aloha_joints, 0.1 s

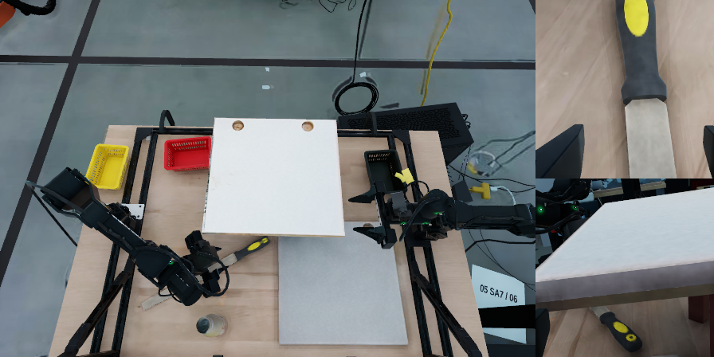R joints -1 3 -1 5 -3 7, -3 -218 196, -3 100 0, 99 3 -12, 80. L joints -38 94 40 -13 -40 -54, -102 154 57, 33 -63 -71, -90 -43 -3, 52. Camera -274 12 1025, 41 1 -91, 2 -100 0
[-0.655, 1.641, 0.704, -0.235, -0.698, -0.949, 0.66, -0.021, 0.044, -0.019, 0.082, -0.051, 0.120, 1.00]

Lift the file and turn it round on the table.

[-0.654, 1.665, 0.708, -0.226, -0.701, -0.976, 0.66, -0.021, 0.044, -0.019, 0.082, -0.051, 0.120, 1.00]
